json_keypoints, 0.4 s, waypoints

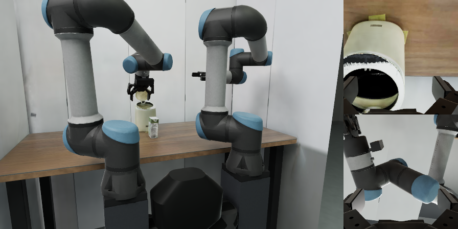R 340 -186 317, -8 100 3, -98 -7 -21, 85. L 516 83 190, 42 2 -91, -3 100 0, 85. Camera -734 327 330, 93 -32 -18, -33 -94 0
{"right": {"points": [349.2, -305.4, 312.6, 390.6, -182.2, 327.5, 288.5, -189.7, 305.7]}, "left": {"points": [465.3, 81.6, 298.6, 514.0, 135.8, 189.8, 517.0, 31.0, 189.4]}}

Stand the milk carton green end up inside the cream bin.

{"right": {"points": [349.1, -306.1, 312.1, 390.5, -182.7, 327.7, 288.1, -190.4, 305.6]}, "left": {"points": [376.2, 37.0, 240.8, 425.0, 91.3, 132.1, 428.1, -13.7, 131.8]}}
